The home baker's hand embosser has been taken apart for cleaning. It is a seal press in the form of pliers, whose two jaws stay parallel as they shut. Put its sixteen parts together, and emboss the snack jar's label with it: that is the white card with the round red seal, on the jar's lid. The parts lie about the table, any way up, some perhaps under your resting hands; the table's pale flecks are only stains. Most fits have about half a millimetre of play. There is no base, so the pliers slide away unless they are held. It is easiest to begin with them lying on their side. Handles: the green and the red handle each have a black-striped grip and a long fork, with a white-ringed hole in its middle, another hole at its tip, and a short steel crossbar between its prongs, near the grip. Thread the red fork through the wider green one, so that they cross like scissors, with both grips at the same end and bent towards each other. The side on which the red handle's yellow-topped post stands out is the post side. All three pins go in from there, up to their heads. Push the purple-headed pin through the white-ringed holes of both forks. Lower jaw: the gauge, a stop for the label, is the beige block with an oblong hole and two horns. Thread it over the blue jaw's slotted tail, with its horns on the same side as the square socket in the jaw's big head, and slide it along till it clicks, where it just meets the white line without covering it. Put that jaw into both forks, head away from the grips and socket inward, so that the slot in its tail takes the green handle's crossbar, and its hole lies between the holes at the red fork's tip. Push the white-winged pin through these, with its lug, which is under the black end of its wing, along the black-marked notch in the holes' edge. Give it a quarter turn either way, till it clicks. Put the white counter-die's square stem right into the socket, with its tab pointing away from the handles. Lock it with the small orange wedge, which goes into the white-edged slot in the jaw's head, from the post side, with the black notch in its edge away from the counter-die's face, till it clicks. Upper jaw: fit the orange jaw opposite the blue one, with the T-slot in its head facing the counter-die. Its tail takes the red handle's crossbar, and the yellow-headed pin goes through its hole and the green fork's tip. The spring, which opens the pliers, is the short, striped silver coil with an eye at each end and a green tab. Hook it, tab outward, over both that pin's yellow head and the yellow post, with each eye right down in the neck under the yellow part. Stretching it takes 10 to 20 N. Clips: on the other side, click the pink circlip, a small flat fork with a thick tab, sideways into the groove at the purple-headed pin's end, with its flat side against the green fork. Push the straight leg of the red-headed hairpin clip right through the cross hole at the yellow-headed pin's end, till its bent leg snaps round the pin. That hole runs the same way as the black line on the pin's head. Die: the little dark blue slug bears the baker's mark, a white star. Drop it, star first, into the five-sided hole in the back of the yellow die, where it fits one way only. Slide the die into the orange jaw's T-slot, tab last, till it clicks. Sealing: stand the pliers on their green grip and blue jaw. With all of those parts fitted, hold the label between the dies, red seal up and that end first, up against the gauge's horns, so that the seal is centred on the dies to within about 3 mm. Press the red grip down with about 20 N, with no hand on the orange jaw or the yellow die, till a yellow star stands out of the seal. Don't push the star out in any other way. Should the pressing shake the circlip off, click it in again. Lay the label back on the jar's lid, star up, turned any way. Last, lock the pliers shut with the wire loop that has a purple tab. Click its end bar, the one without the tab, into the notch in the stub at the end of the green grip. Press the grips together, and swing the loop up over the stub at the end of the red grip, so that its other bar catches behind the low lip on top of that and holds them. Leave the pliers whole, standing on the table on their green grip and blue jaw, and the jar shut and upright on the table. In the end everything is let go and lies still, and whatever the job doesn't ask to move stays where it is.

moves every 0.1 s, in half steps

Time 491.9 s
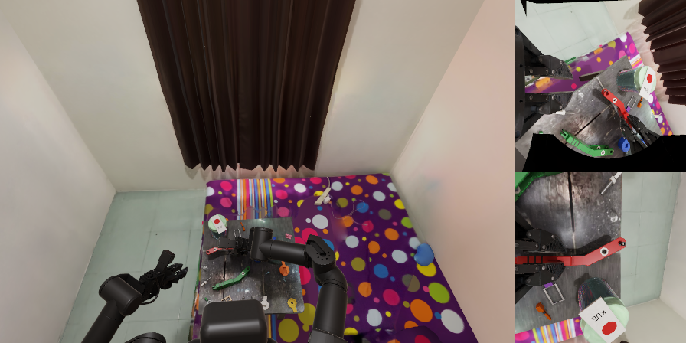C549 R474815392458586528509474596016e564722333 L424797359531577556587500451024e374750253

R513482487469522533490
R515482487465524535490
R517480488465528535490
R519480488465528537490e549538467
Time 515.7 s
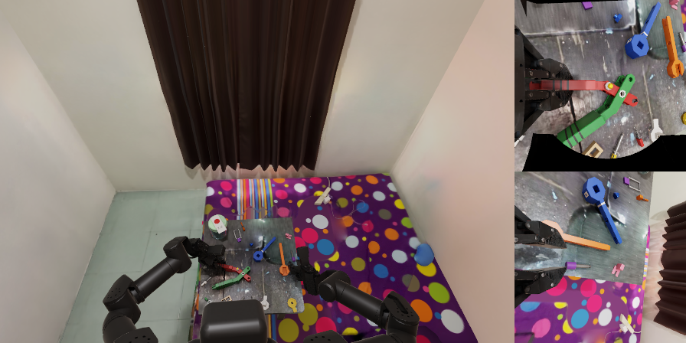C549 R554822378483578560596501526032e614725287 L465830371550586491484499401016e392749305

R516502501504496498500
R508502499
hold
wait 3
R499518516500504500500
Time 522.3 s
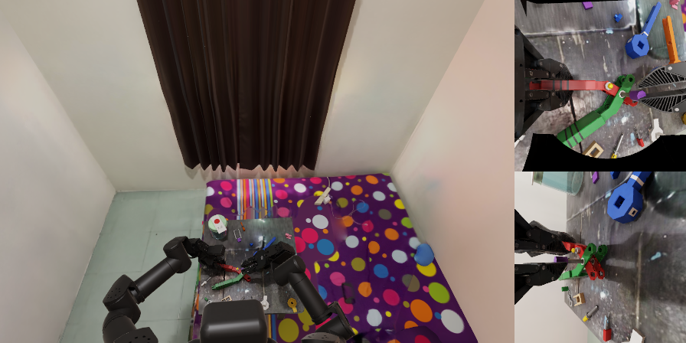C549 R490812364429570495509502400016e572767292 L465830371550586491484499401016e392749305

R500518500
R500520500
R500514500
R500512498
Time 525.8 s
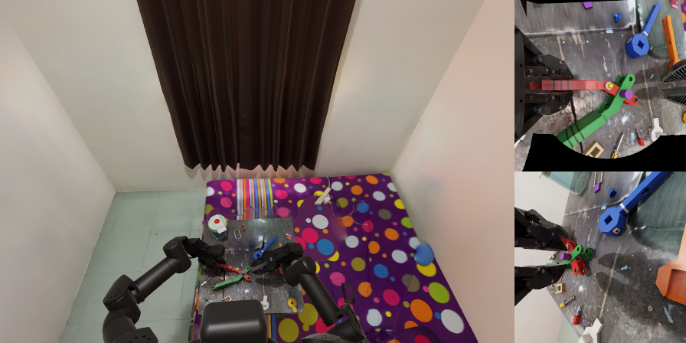C549 R504811363437578496529519406023e581763290 L465830371550586491484499401025e392749305

R544486498533466483500
R550486497534464481500
R552484497538462478500e561452504
R552484499538460480500e562444502
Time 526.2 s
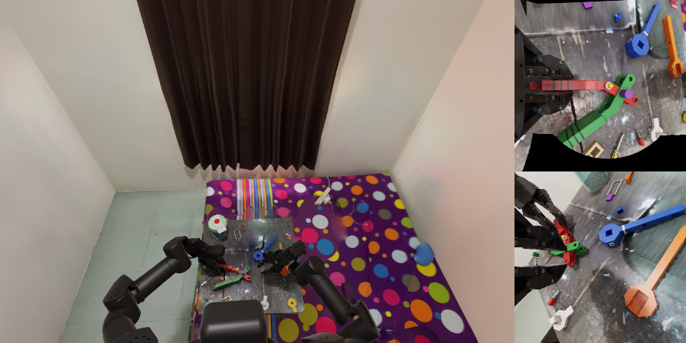C549 R512809363447585501552534422023e590757290 L465830371550586491484499401025e392749305

R554484497538460478500
R552484499538462478500
R550484497538460480500
R552484497538462480500
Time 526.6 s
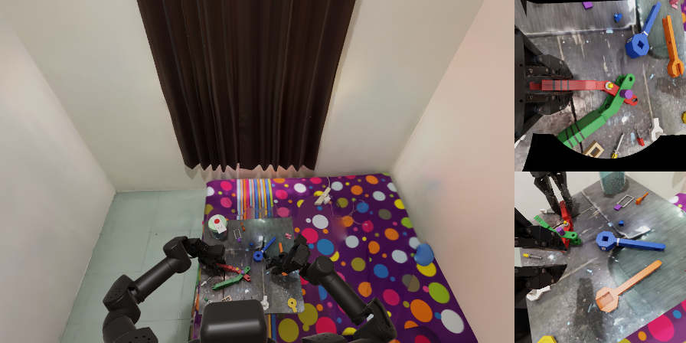C549 R524806362459590515580543457023e601747288 L465830371550586491484499401025e392749305

R554484497538462478500
R552484495538462478500
R552484495536462479500
R552484495536460479500
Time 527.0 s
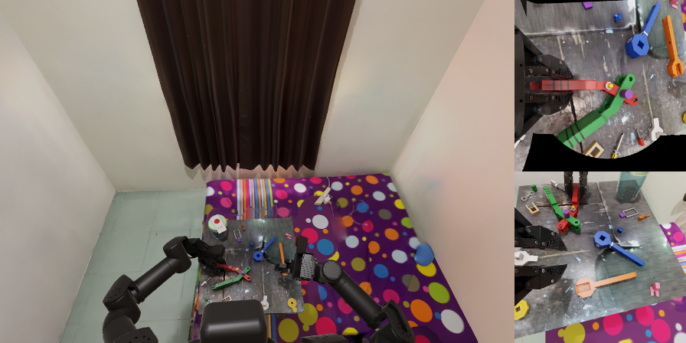C549 R534803362467589530593536494023e610736283 L465830371550586491484499401025e392749305

R552484495538462480500
R552484493536462481500
R551486489534462479500
R547486492532466479500
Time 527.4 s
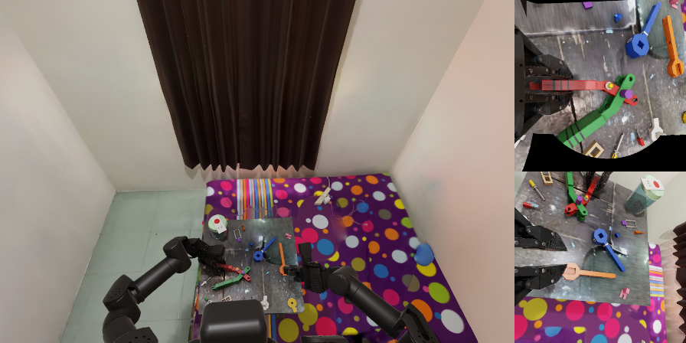C549 R543799362468584544594522526023e617723277 L465830371550586491484499401025e392749305

R543490488528470481500
R535494487523472484500
R533498485519476484500
R523502488513484491500
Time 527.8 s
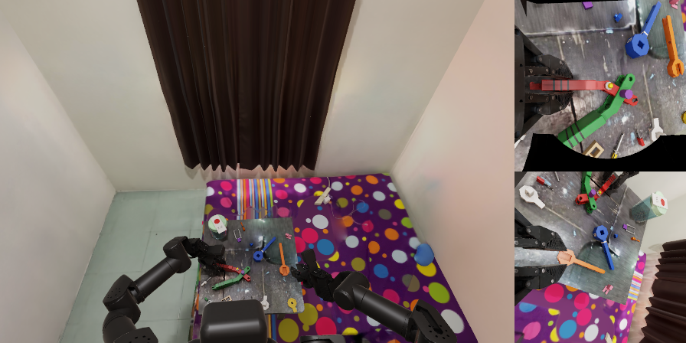C549 R551796362467577555588503548023e620702274 L465830371550586491484499401025e392749305

R517504488507488493500
R507504491504494496500
R501502494
hold
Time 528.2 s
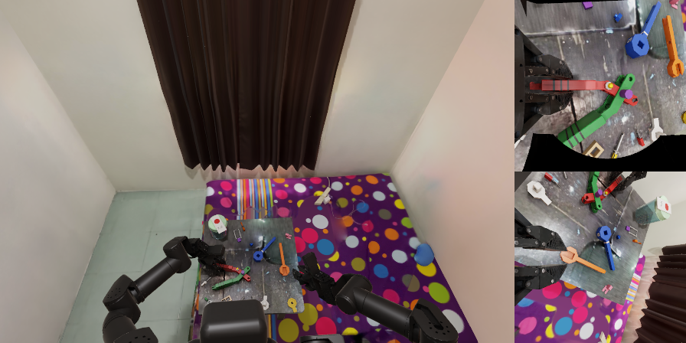C549 R552797361467577555586500551023e620697274 L465830371550586491484499401025e392749305

hold
hold
L488478503
L476454506
L485446515503494492500
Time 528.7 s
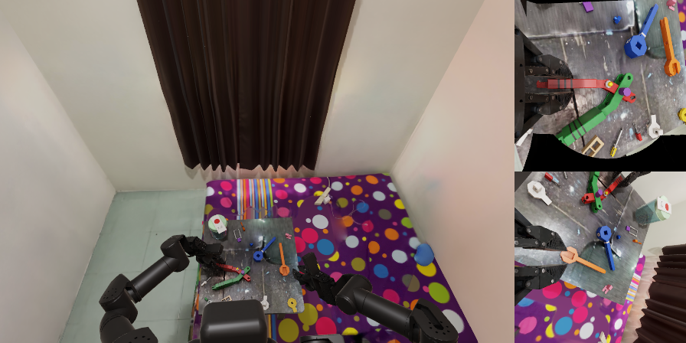C549 R552797361467577555586500551023e620697274 L463825371551586491484499401025e390747304

L506450522506488483500
L532464521506480475500
L550470523505474469500
L569478526505466467500
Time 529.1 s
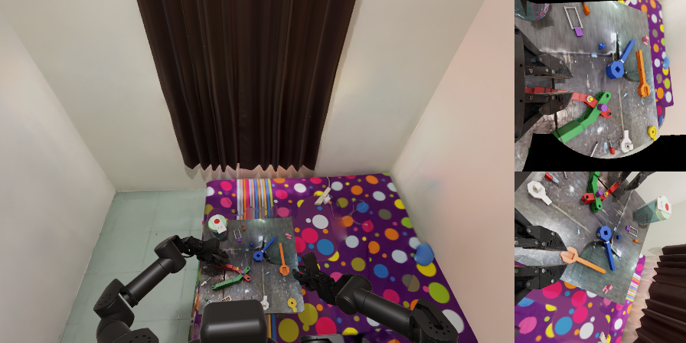C549 R552797361467577555586500551023e620697274 L471817377566575505502506400025e389750300

L581482531503458466500
L591490528497454472507
L589496532494452478507
L597496531493452487507e581562486
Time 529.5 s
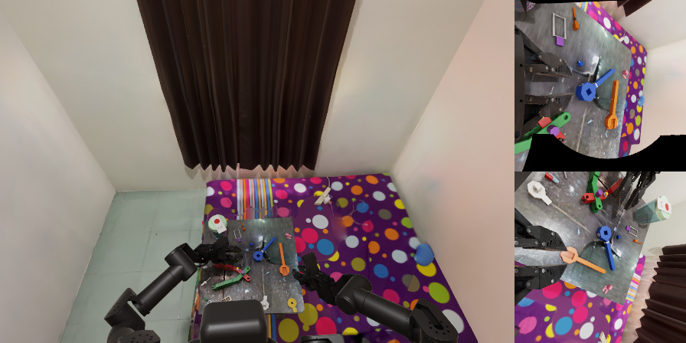C549 R552797361467577555586500551023e620697274 L489815385572563530537502407031e398759297

L595502533489448495500e606562494
L599506531486450503500
L593514531485454511500
L579518527487466513500
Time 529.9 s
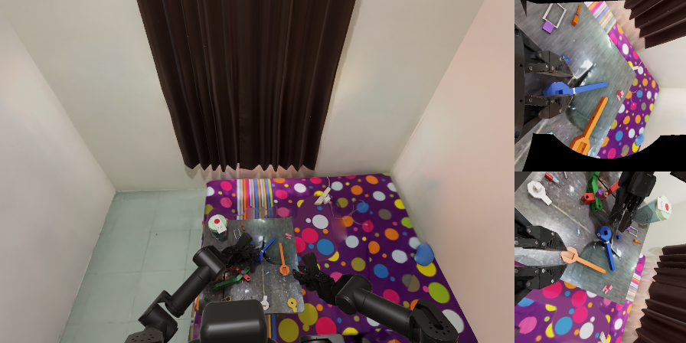C549 R552797361467577555586500551023e620697274 L507819392554570547567498426033e423768298

L562522522489474515500
L534520519493480513500
L529510511495488507500e536484523
L507506509498494504500e506486520
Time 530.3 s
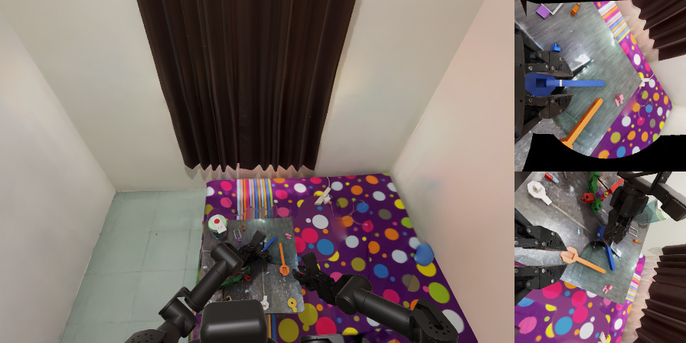C549 R552797361467577555586500551023e620697274 L515822395542576549576500435033e438767302

L499500506
hold
hold
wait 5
L500494500507516509500
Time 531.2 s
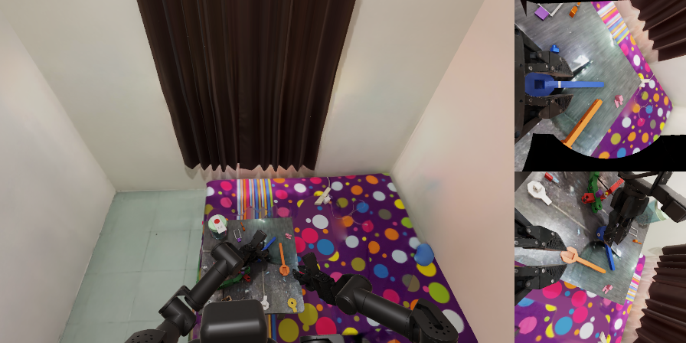C549 R552797361467577555586500551023e620697274 L515822395542576549575502434033e437765304

L500488500516532521500
L498480504522536524500
L500482502522538524500
L500486502523538526500e458456546
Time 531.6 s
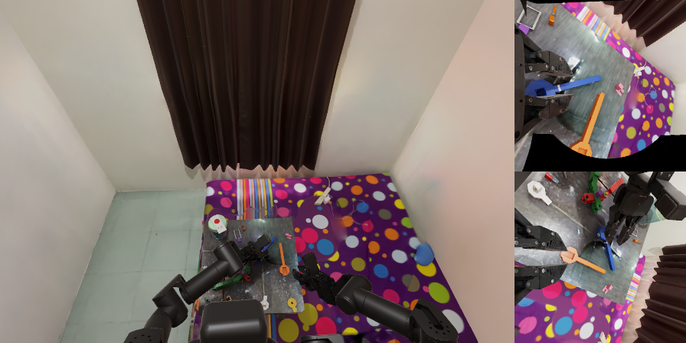C549 R552797361467577555586500551023e620697274 L515819395542576549553523419033e429760311

L498486502523538526500e462452546
L496486504525542530500
L498488502527546532500
L500490502527548532500
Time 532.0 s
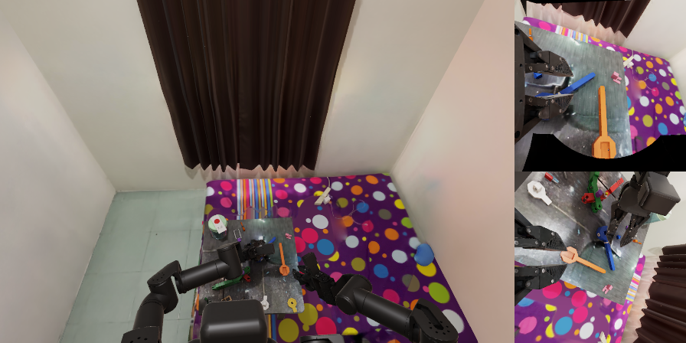C549 R552797361467577555586500551023e620697274 L515817395542576549519546413033e422750319

L496494502527546532500
L494496503527546532500
L496496500525546532500
L494496503525546532500
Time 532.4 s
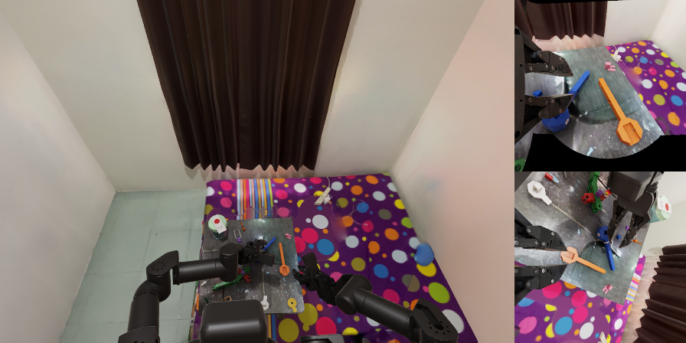C549 R552797361467577555586500551023e620697274 L515816395542576549478562424033e419740325

L496498502527546532500
L494500505527546532500
L494500503525546532500
L494500505525544532500
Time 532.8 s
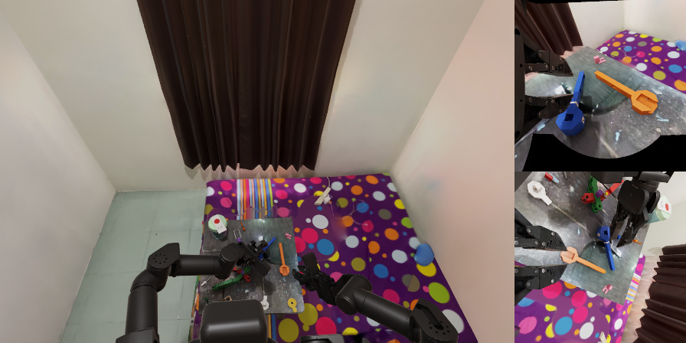C549 R552797361467577555586500551023e620697274 L515816394542576549442565451033e419730329

L496500504527544532500e507468513
L496502504527546532500e507472511
L496504502525544530500
L496502504525544532500
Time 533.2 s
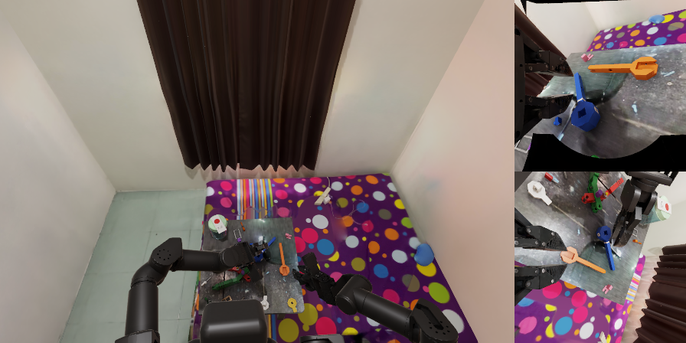C549 R552797361467577555586500551023e620697274 L514817394542576550417554487033e421724332

L498502504525546532500
L499504506525546530500e515478509
L497506506527546532500e514486505
L496510504525540528500
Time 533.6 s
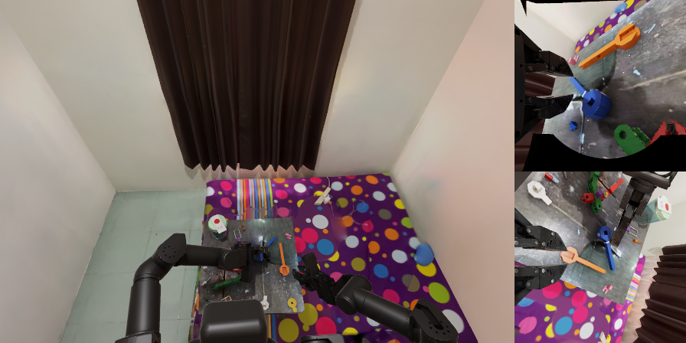C549 R552797361467577555586500551023e620697274 L514818394542576550409533526033e424719334

L500510502521538526500
L498510504520536524500
L501510506522536524500e514500501
L498512502518532522500e508508499
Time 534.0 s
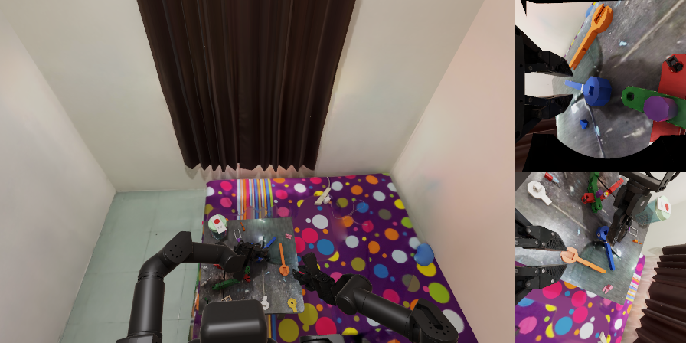C549 R552797361467577555586500551023e620697274 L514820395542576550415512552033e428716335

L502512500514526517500
L504504502509514507500
hold
hold
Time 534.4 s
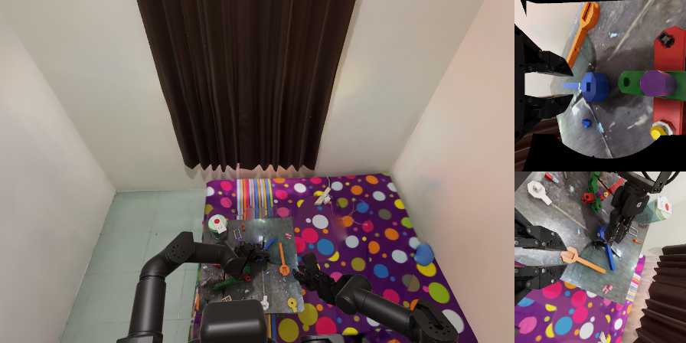C549 R552797361467577555586500551023e620697274 L514822395542576550421503561033e430716335

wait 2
L502500502502504504500
L502502502505508506500
L502500500502506504500
L498502500e494508499
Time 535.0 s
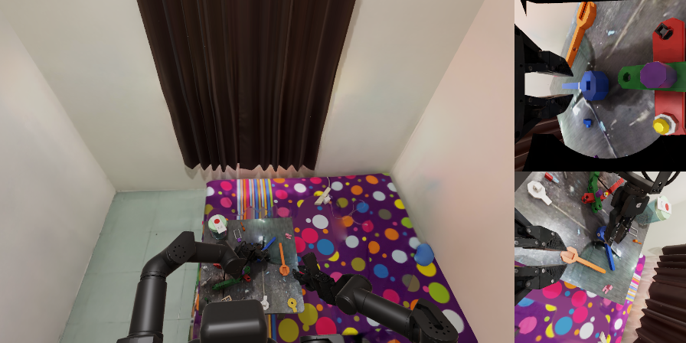C549 R552797361467577555586500551023e620697274 L514822395542576550423500564033e430716335

Le494510499
hold
hold
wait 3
L509516511
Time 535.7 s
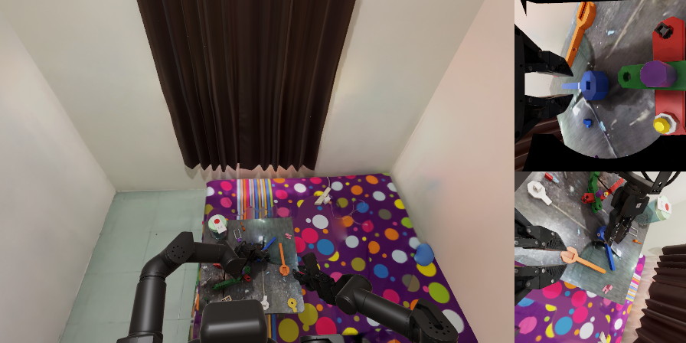C549 R552797361467577555586500551023e620697274 L514823395542576550423500564033e430718334

L516532521500498500500
L520536518
L515532513e519546488
L509522509e507542489
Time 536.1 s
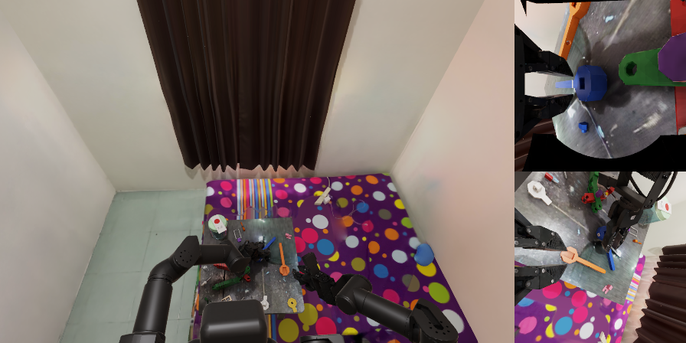C549 R552797361467577555586500551023e620697274 L517829399541576550423499564033e435724333

L509514505
L506506503500500500467
L506502499500500500467
L506500497500500500478
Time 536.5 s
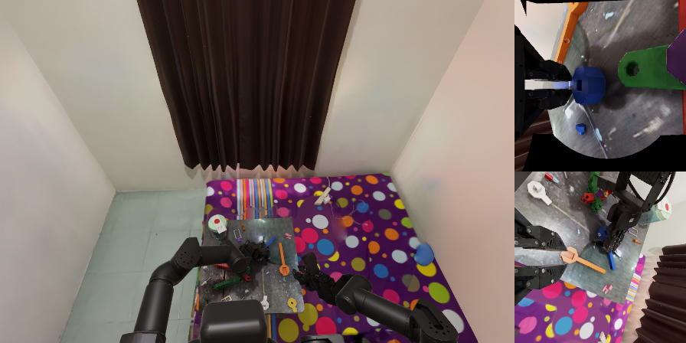C549 R552797361467577555586500551023e620697274 L518830400541576550423500563013e436727332

L502500498500500500489
L502500498500500500489
L502500498500500500489
hold
L504500498
L504500498
hold
L504500498
L504500498
L504500498
hold
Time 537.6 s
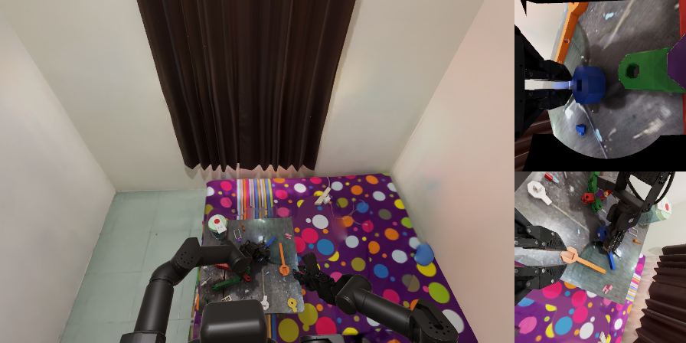C549 R552797361467577555586500551023e620697274 L518830400541576551422500563013e436727332

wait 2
L498470498498500496490
L498440496497498494490
L492426501493490485490
L492430497486486475490e432490498
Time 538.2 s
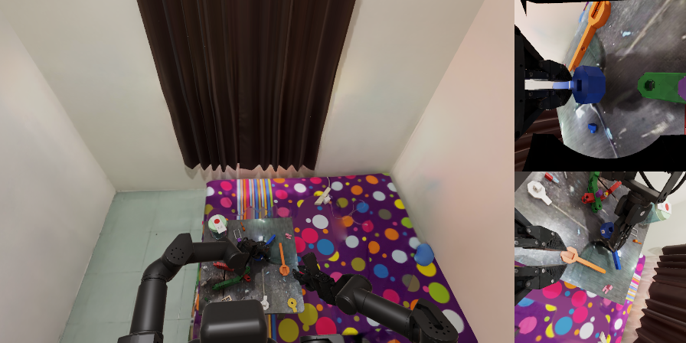C549 R552797361467577555586500551023e620697274 L517820398545575548420509559013e428722333

L487434493481482470490e423504489
L489434489479478464490
L489434487477478464490
L487436487477478464490
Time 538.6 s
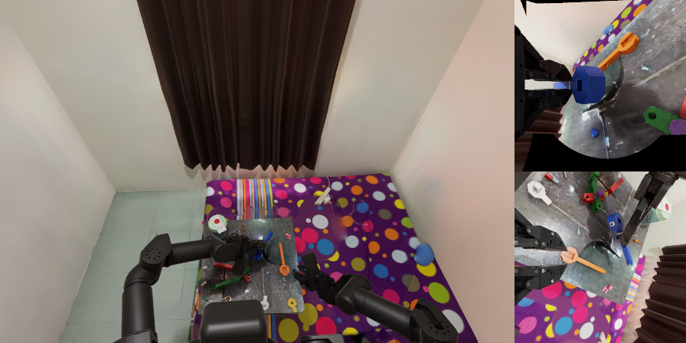C549 R552797361467577555586500551023e620697274 L515807396556571544418538543013e413723330

L487442487477474464490
L483454486473472464490
L484466481471472465490
L483470486471470465490
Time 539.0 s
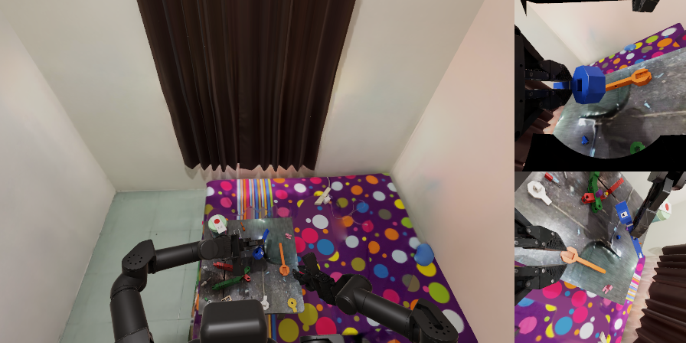C549 R552797361467577555586500551023e620697274 L512799393563565543424562519013e403725326

L482478482469468467490
L480480482469468467490
L482484480467468467490
L480488480465466467490
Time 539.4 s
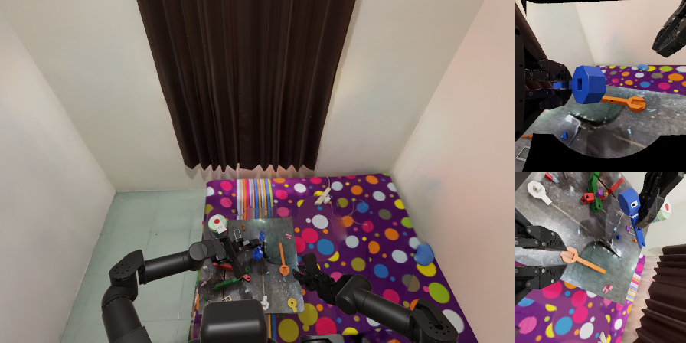C549 R552797361467577555586500551023e620697274 L508794389569558544444581480013e394732318

L480490480463466469490e472538458
L480494480461468471490
L480496482461468473490
L480498482461468473490
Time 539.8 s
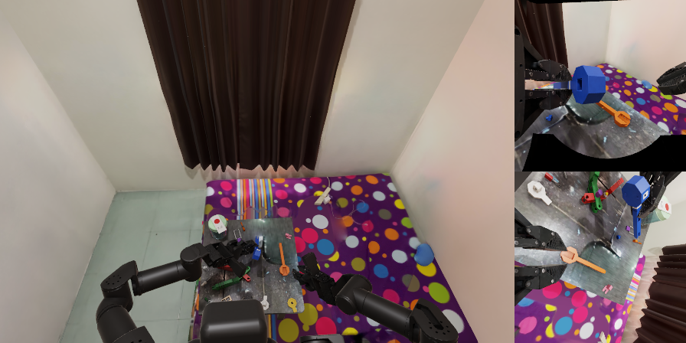C549 R552797361467577555586500551023e620697274 L504793385570557544471579446013e389738311

L480498478461468473490
L478500478460468476490
L478502480460470478490
L478504482460470478490
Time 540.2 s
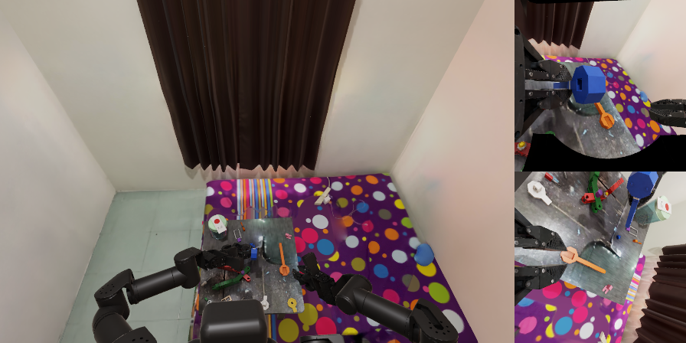C549 R552797361467577555586500551023e620697274 L500794380570558542499560420013e386743305

L476508480458470476490e491528465
L476510478456472476490e492530463
L474516478456472478490
L472518481458474478490
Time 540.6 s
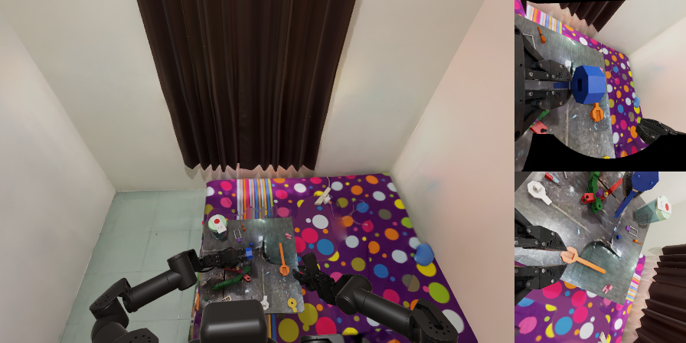C549 R552797361467577555586500551023e620697274 L496797375572559537525528407013e385748298

L474526480460478480490
L472532484462478483490
L475532486466482485490
L477528488471484487490
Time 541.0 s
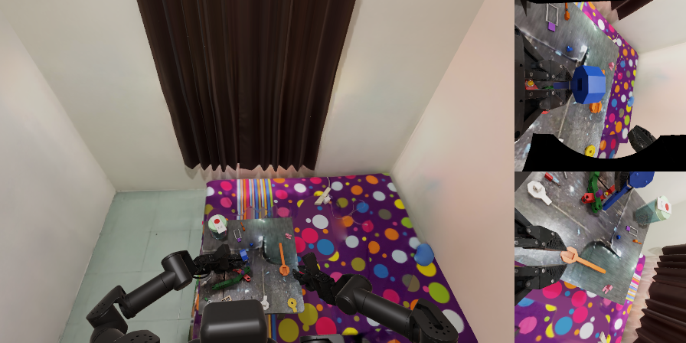C549 R552797361467577555586500551023e620697274 L492803370575558531539498408013e384750293

L481522494479488492490
L486514497487494495490
L492508499494496497490
L494504501
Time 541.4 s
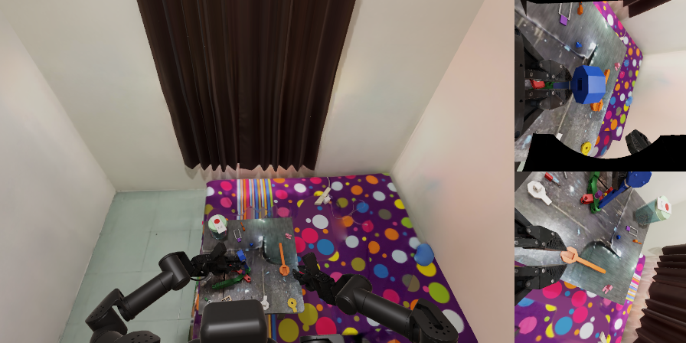C549 R552797361467577555586500551023e620697274 L490805370576558530543489410013e384752292

L496502500
L496502500
L496502500
L496502500
L496502500
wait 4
R486496499511484505500
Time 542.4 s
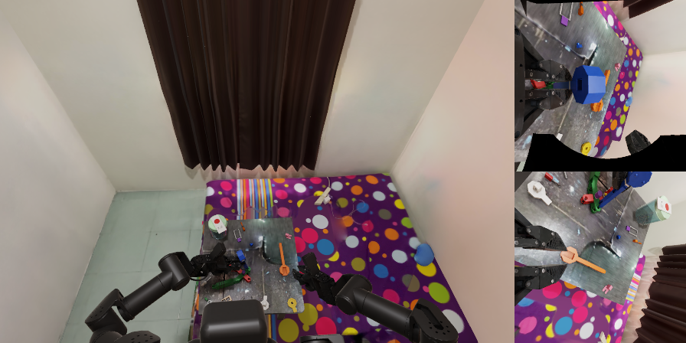C549 R551796361465575556584499554023e620697274 L490805370576558530543489411013e384751291

R470490499523466508500
R473498492523462506500
R475500490523462506500
R473498494525460506505
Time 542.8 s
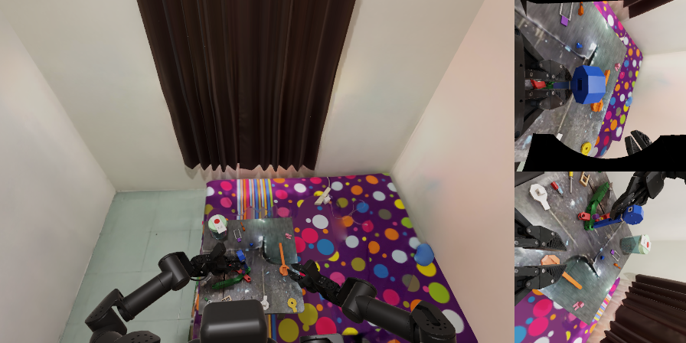C549 R545793361447563556568492573023e620696274 L490805370576558530543489411013e384751291

R471500493524460504505
R470496497526458502505
R468492497528454501500
R466488503530452499500
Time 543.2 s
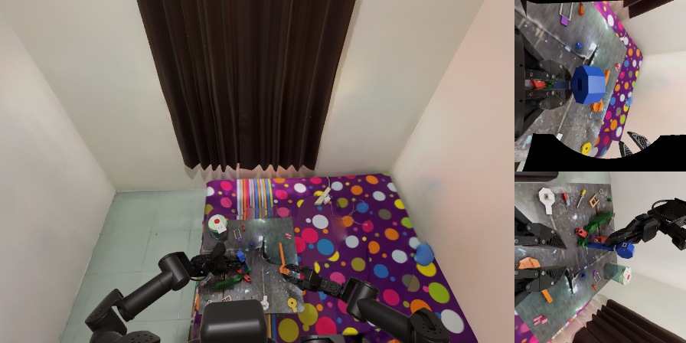C549 R536792358426551543535474590028e620708272 L490805370576558530543489411013e384751291

R466488505532452495500
R465482511533452493500
R465480511533452491500
R465478513535454489506
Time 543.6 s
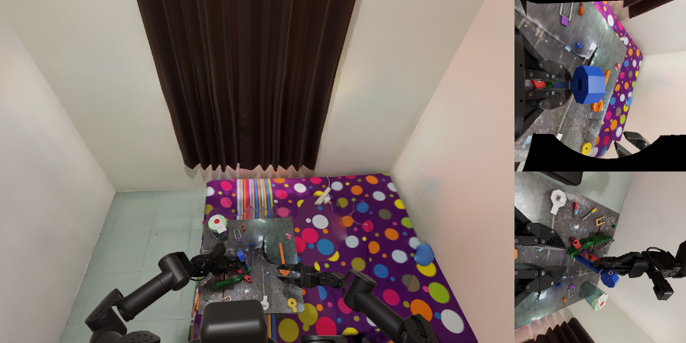C549 R529791356417549526502456590028e618722273 L490805370576558530543489411013e384751291

R465478515535454487506
R465478513535456485506
R463478513537458483500
R463480509538458478500e470542541
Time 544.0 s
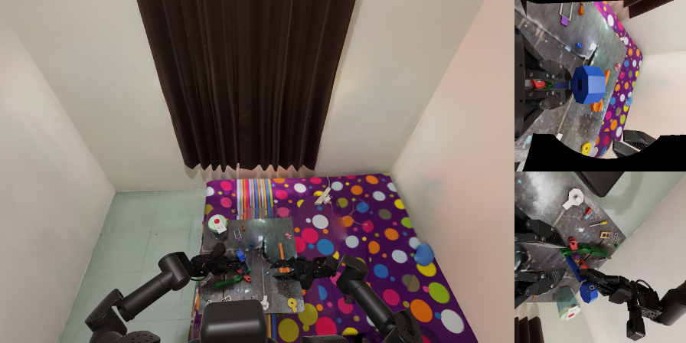C549 R521789356419557508462436567034e612735280 L490805370576558530543489411013e384751291

R463480509538460478500e470536543
R463476511540462478500
R465478509540464474500
R462480504542466472505
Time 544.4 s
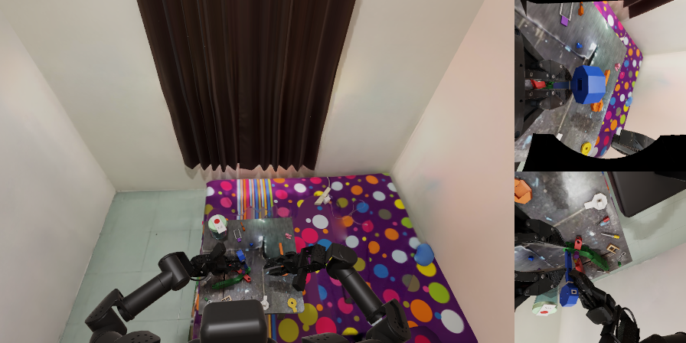C549 R515787357430571505434433533035e607739288 L490805370576558530543489411013e384751291

R460480502544466472505
R460480502544468472500
R460480502546472472500
R462480500548474471500
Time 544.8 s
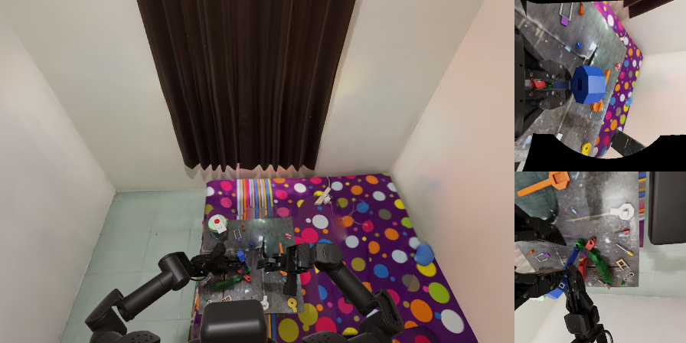C549 R509785357446582517416445496039e603740294 L490805370576558530543489411013e384751291

R460482498548476471500
R460482498548480473500
R459482496548480473500
R463484495544484476500
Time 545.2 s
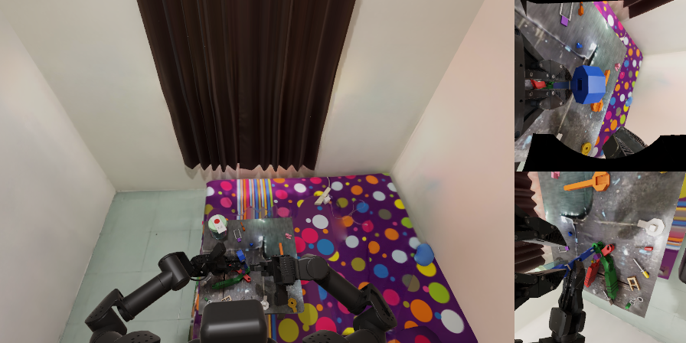C549 R502782358460583540409471469039e599743297 L490805370576558530543489411013e384751291

R465486495542486480500
R467488493543490482500
R469490491541490482500
R475496486521492492500
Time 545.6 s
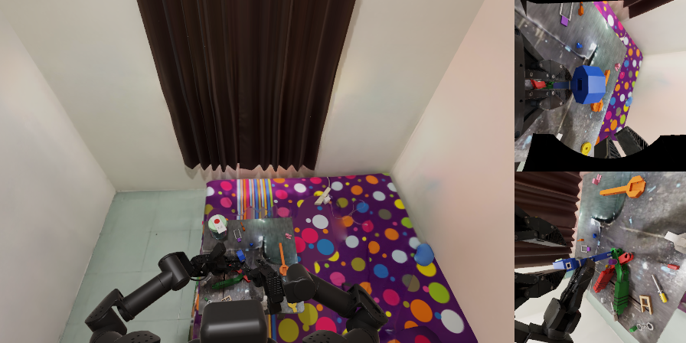C549 R498780358468573560409493459039e595747298 L490805370576558530543489411013e384751291

R489500491
hold
hold
hold
R490496501513498493500
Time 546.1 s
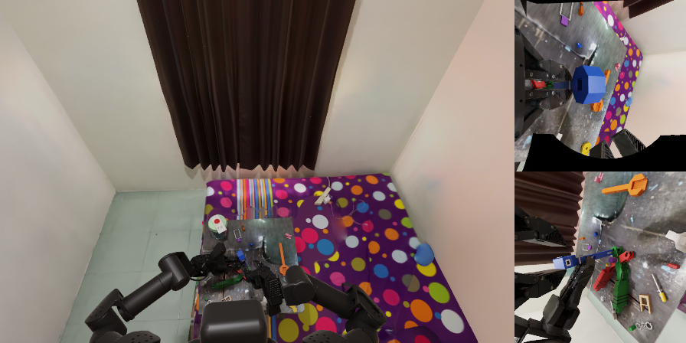C549 R497780358468571563410497457039e594749298 L490805370576558530543489411013e384751291

R482494504529496487500
R470502505529494489500
R473514511523494490500
R477514508513496493500
